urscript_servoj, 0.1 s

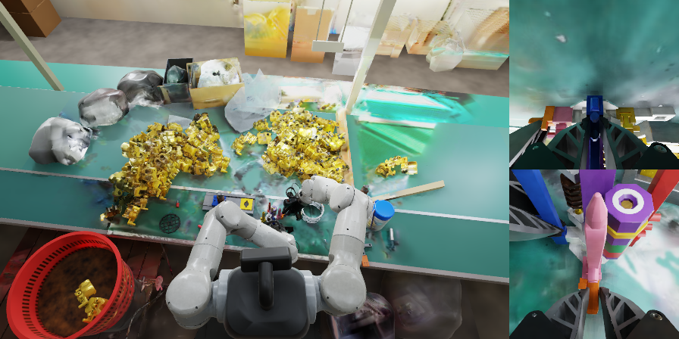R joints 2 -68 -66 -62 67 -22 39, 438 -142 22, -10 49 -87, 98 21 0, 12. L joints 14 -102 43 -85 42 44 -74, 385 -78 38, 69 14 -71, -19 98 1, 8. Camera -119 31 1310, 54 -2 -84, -5 -100 -1
servoj([0.0336, -1.1809, -1.1512, -1.0860, 1.1755, -0.3888, 0.6807]) # right
rq_move(217) # right
servoj([0.2400, -1.7827, 0.7426, -1.4773, 0.7362, 0.7690, -1.2936]) # left
rq_move(231) # left

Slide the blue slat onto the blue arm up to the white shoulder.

servoj([0.0315, -1.1789, -1.1518, -1.0912, 1.1732, -0.3881, 0.6767]) # right
rq_move(185) # right
servoj([0.2379, -1.7829, 0.7507, -1.4781, 0.7434, 0.7701, -1.2899]) # left
rq_move(184) # left
